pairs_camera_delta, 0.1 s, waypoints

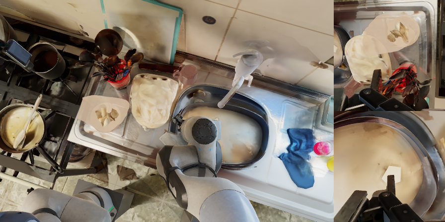R 73 71 1115, -8 5 100, -70 -71 -2, 57. L -370 -113 718, 19 38 91, -93 -24 30, 88. Camera 1368, 0 -23 -97

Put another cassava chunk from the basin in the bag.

R: position x=+12 y=-10 z=+31 rotation rx=-0.5 ry=-1.3 rz=-1.7 grip=+1 | L: position x=+0 y=+0 z=+0 rotation rx=-0.1 ry=-0.1 rz=+0.4
